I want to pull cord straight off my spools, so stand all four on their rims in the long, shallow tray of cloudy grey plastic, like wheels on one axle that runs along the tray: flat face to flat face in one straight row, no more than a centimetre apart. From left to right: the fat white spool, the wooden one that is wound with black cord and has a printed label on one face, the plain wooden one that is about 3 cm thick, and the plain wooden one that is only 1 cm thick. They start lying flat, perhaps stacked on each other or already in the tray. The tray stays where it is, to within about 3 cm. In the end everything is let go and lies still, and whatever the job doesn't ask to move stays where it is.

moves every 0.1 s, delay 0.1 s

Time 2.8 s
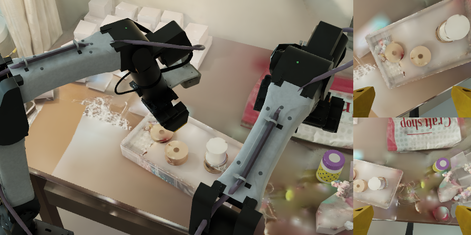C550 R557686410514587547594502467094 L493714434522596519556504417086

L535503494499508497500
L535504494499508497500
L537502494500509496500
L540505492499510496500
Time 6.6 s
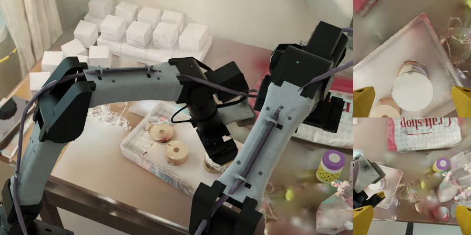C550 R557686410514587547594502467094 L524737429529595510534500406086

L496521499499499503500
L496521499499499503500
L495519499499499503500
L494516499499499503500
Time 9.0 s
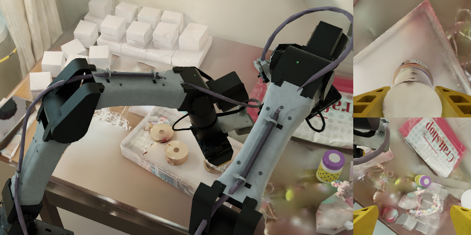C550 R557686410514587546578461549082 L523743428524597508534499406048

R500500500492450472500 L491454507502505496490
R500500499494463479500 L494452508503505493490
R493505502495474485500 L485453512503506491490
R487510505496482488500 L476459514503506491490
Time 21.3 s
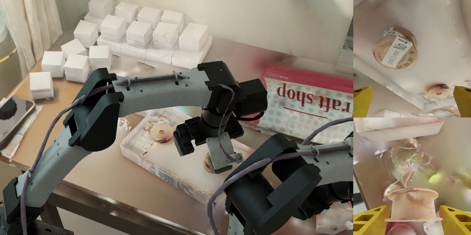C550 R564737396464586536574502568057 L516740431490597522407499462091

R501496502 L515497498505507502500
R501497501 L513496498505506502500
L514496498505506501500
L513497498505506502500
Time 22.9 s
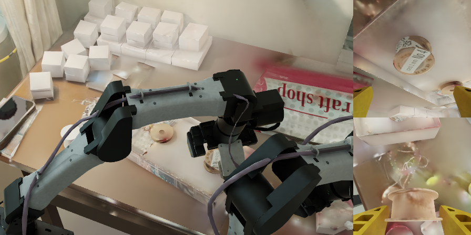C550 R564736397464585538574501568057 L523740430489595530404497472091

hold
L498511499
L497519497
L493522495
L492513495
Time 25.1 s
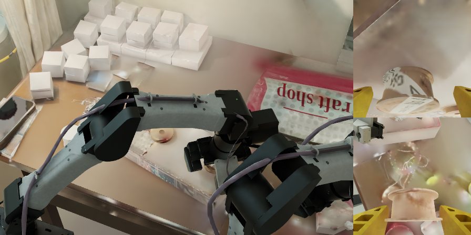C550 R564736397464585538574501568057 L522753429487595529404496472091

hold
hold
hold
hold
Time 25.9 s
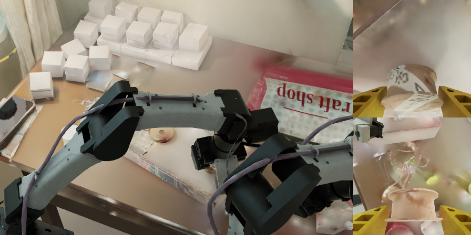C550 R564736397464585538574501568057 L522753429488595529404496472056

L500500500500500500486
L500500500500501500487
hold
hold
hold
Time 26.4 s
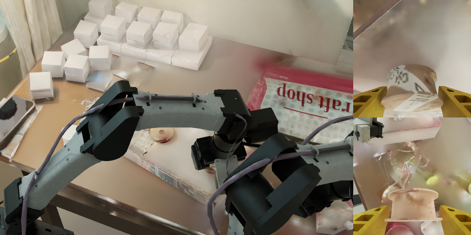C550 R564736397464585538574501568057 L522753429488595529404497472056

hold
L500492500497499498490
L499484500494498496490
L499481500489495491490
L500479501485493487490
L497481504482492486490
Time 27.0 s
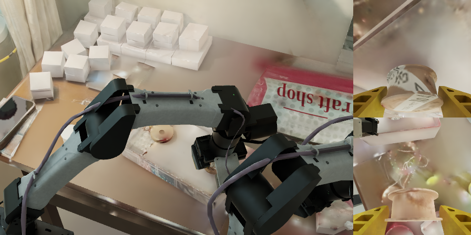C550 R564736397464585538574501568057 L522751427491596525404498471056

L496486504480491486490
L496491501479492486490
L496492498478492485490
L495491498478492485490
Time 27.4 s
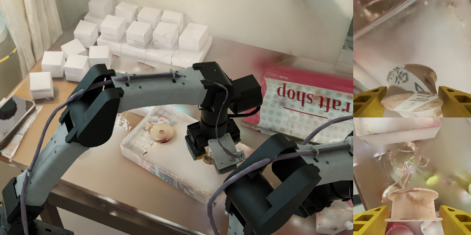C550 R564736397464585538574501568057 L520745430505600506408507461056

L495489499478492485490
L495490499478492484490
L495491499477492484490
R491494506502499502490 L493492499477492484490
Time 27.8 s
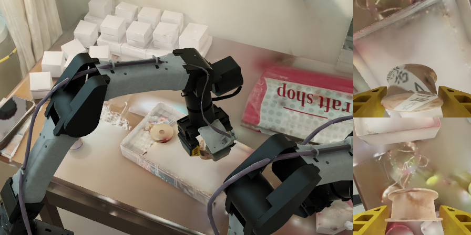C550 R564736397464585538574501568057 L518743431520597487413511451056

R482487512503498504490 L494492500477492484490
R473483520505496505490 L494492499478493485490
R467482526507496507490 L496492499479493485490
R468485525507497508490 L497492498482494487490
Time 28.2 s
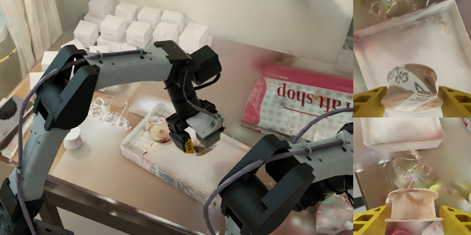C550 R561734399462584538571501570057 L515742432533590473419512443056

R466490525506498510490 L497493499483494488490
R464493526506498511490 L497493500483494488490
R461496526505498511490 L496494501483494488490
R459504525505498512490 L496495502483494488490
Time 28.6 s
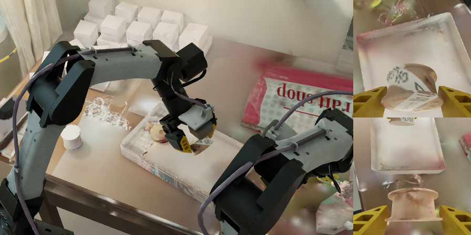C550 R550729408454579541566498576057 L513742432545580461424512436056

R457512522504498514490 L496495502483493488490
R457516519502498515490 L496495501483493488490
R460522517501498515490 L496496501482493488490
R463527515501498515490 L497496501482494488490
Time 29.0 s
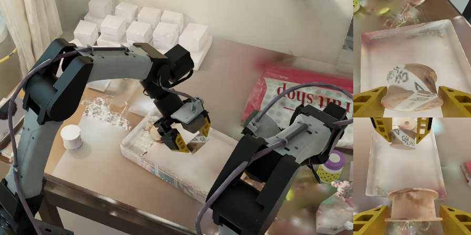C550 R540730417449573545562495579057 L511743433554571455429510431056

R466530510499498515490 L498496501483494488490
R472527503496499514490 L499497500486495491490
R477525500495499513490 L498499500486496492490
R480524500496498511490 L498500501487496493490
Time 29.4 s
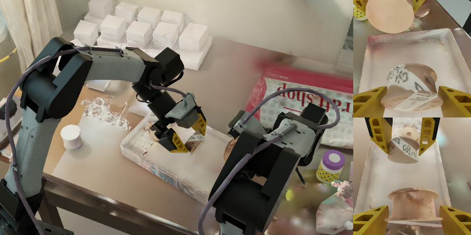C550 R532736423442566548559493581057 L510743433564558450434509426056

R481525499496498511490 L498501502487495493490
R482524498496498510490 L497503502487495494490
R484521497496499509490 L497503501487496496490
R485519496496499509490 L497502501488497496490
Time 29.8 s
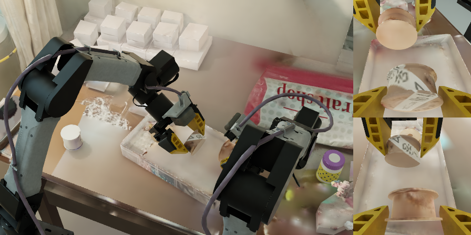C550 R530740425439563547557494582057 L510743434569552449436508423056

R486518495496499508490 L498503502490497497490
R487516494496499508490 L497507502487496495490
R488513493495499507490 L496510503484495493490
R489512492495499506490 L495511502481494492490
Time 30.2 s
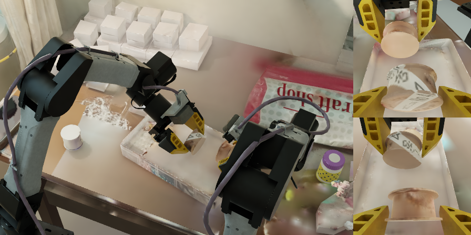C550 R528742426437561548557494582057 L510743434573545448439508421056

R490512493495500506490 L495510500482496495490
R490512493495500506490 L495510498483497499490
R490512493495500506490 L497509499487498501490
R492509494496500505490 L497510501490499501490
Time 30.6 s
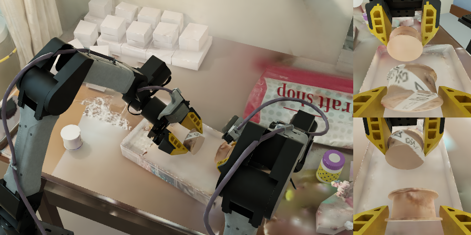C550 R527744426436561547557497582057 L510743434577536447442506419056

R496505497498500503490 L497510501491499501490
R498502499 L497511502492499501490
L497508502494499501490
L498504502496499500490
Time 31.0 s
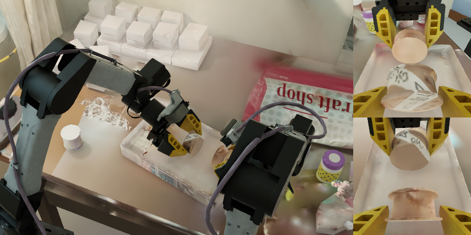C550 R526745425434560545557501582057 L510744434577534446442501418056

hold
hold
hold
hold
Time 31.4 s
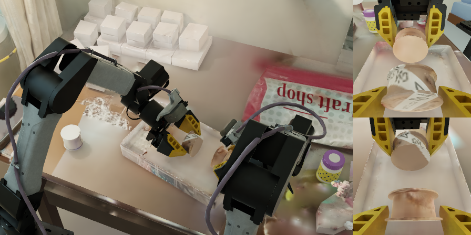C550 R525745425433559545557501582057 L509745434578532445443498418056

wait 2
R496504502 L505505498
R493507504 L508508495
R491509504 L509511491
R492509502 L507513488497500504490
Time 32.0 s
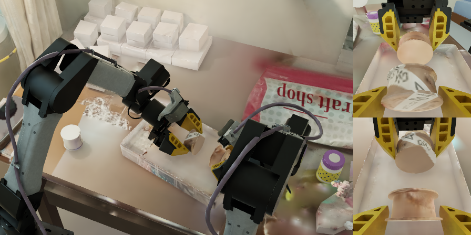C550 R524747426433559546556499583057 L510746436579531447444502417056

R496506501 L506511488497501504490
R497504501 L506509489498501503490
R497504503 L506509490
R495504503 L507509489
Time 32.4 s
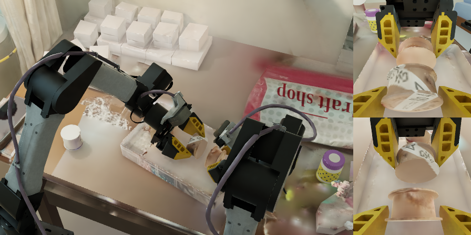C550 R522748427433559545556500583057 L512748434579530447444500417056

R495505503 L508510488499501504490
R496505502 L507509489499501504490
R499504501 L505508491500500503490
R501503500 L503507493
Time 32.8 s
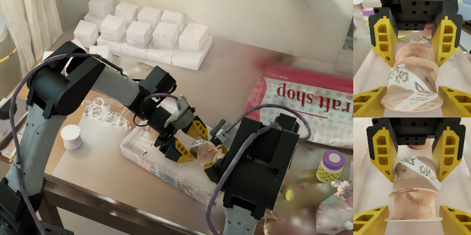C550 R520749428432558545556500583057 L514749433579530446444499417056

R502503500 L502506494500500503490
R502502500 L502505494
R502502500 L502505494
R502502500 L502505494
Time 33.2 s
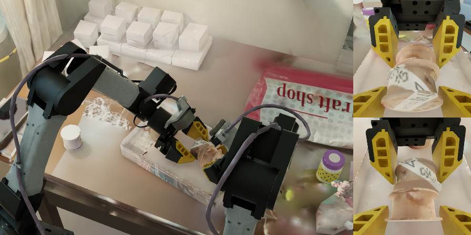C550 R520749428433559545556501583057 L514749432579530446444498417056

L501504495
L501503497
L500502499
hold
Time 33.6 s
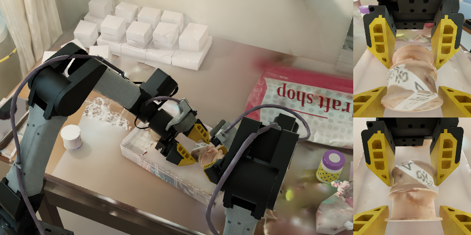C550 R520750428434560545557501582057 L514750431578531446444498417056

hold
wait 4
R500500500500500500527 L500501499501500501529
R500500500500500500527 L500501499501500501529
R500500500500500500518 L500499500500500500517
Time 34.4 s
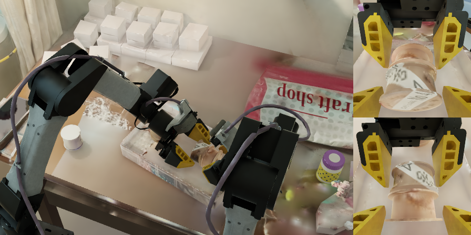C550 R520750428434560545557501582074 L514751431578533446444498417075

L500496503
L500495503
L499495503
L500495502
L500495501
L502488502
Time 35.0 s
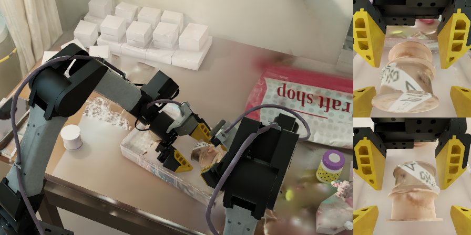C550 R520750428434560545557501582082 L515751430577534446444498417083

L504480503
L505470505
L507458507504500496500
L507451507505500495500
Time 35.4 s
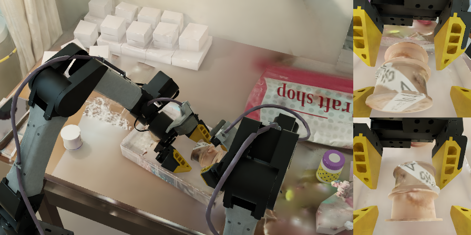C550 R520750428434560545557501582082 L514750429576534444444491418083

L507449507506500494500
L497452508509501499500
L486455509512502505500
R500492502 L475462515521503507500
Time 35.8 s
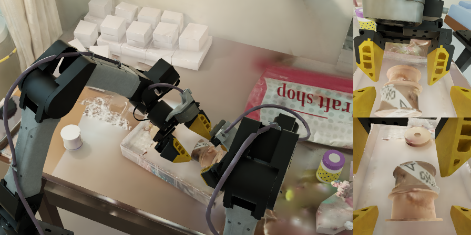C550 R520750428434560545557501582082 L512740428574535442443485419083

R500484504 L469471523529504507500
R500473505 L463481524532505510500
R502461509504500499500 L460488523532506512500
R504455512506500498500 L458492522531506514500
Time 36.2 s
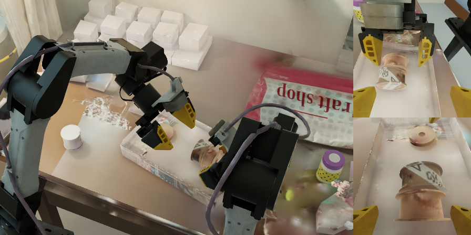C550 R519748426432560542557507582082 L501732431565553446443488419083

R504456511507500497500 L456492522530507516500
R497459514506502497500 L455493522529506518500
R489461516504504496500 L454493522528506518500
R479465521501508495500 L454493521526505518500
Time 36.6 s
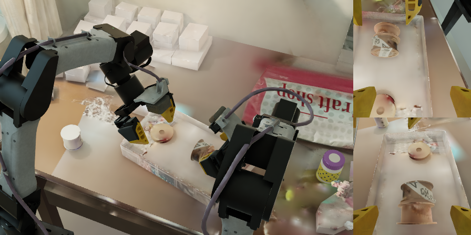C550 R518739428433560543557504582082 L488732434551574456439494421083

R475470526499512494500 L455493521524505518500
R481476523498513496500 L464494518520504515500
R481483524496515496500 L465495517519504515500
R479486527497517495500 L463495515518503515500
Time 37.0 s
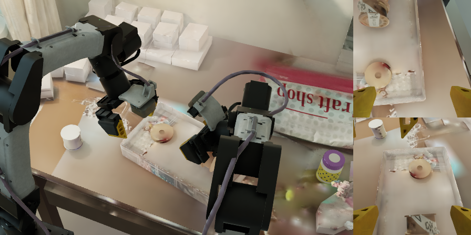C550 R508733434438564545561503580082 L476732438536588468436498423083

R477486528498516495500 L463495513517503514500
R479493528497517495500 L460497512517503516500
R480501530497518495500 L457501510516503518500
R484506527497517495500 L460501509514502517500
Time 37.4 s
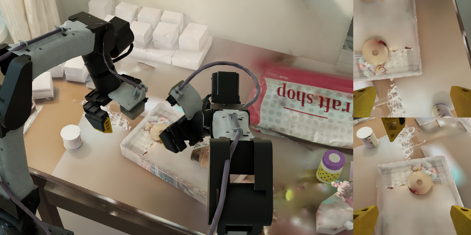C550 R498733441445568549568503573082 L467731442524595481434502425083

R488514524497517495500 L455502510515502519500
R490517525498517495500 L451503512517502520500
R495510520499513496500 L446506513519503523500
R502503513499510497500 L445508515521503524500
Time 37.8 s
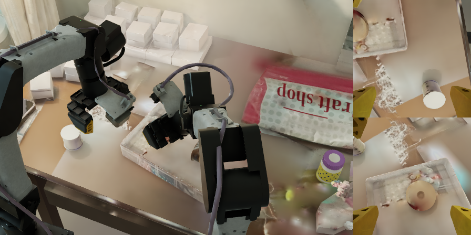C550 R491739446453572551575503566082 L457732443510599490432500426083

R506492513503507498500 L459504512516502518500
R504489512504505498500 L462505511514502518500
R503489511504503499500 L465506511514502517500
R502489510504502499500 L465508509514501517500
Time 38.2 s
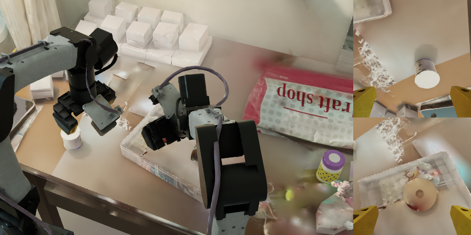C550 R491742447458575552580503560082 L445737446492599507430500429083

R502489509504501499500 L472503507511501513500
R501492507503501499500 L476502507510501512500
R501495504 L479503508509500510500
R500497502 L480504506509500510500
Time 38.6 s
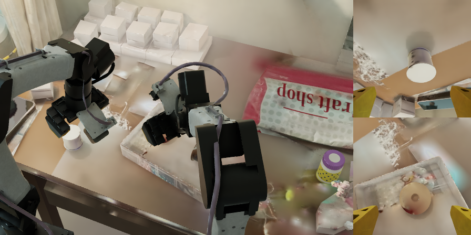C550 R492740449460574554581501559082 L439740447483597516429498430083

R500498501 L482503505508500510500
L484501505508500509500
L486500505508500508500
L486500505508501508500
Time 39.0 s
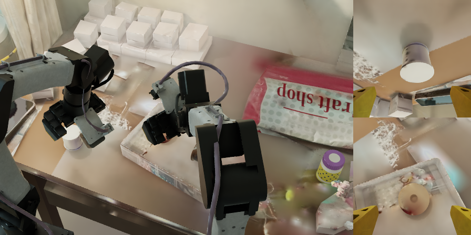C550 R492740449460574555581500559082 L436743448477595520429497430083

L486500505508501508500
L488498504506501507500
L491496504505500505500
L493494504505500504500
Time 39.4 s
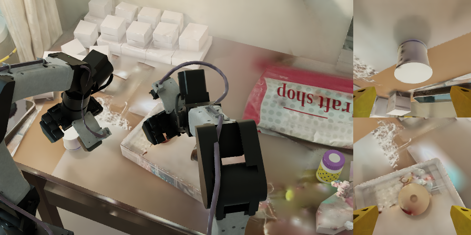C550 R492740449460573555581500559082 L434745448473593523429497430083

L494495503505500504500
L494495503505500503500
L494495503504500503500
L496495503503500503500
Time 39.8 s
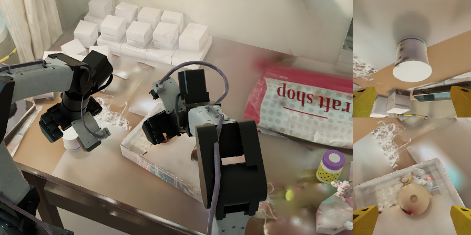C550 R492740449460573555581500559082 L433745449472593525429497430083

L497497502502500502500
L499498501
hold
hold
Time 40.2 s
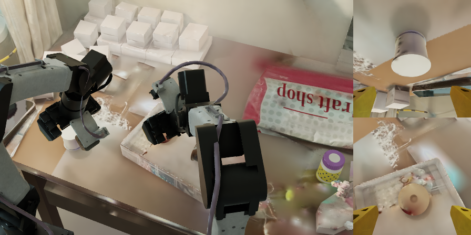C550 R492740449460573555581500559082 L432744449470591527429497430083

hold
hold
R494507506 L502515497
R488513512 L503527496
R488517511 L501527493
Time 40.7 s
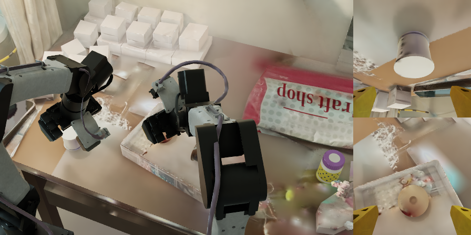C550 R491739451459572556581499559082 L433746450471591529428499430083

R494528504496501500500 L499525494497499501500
R500530500496502499500 L499523497497499501500
R501532498496502499500 L499522498497499501500
R502534493495502499500 L498520498497499501500
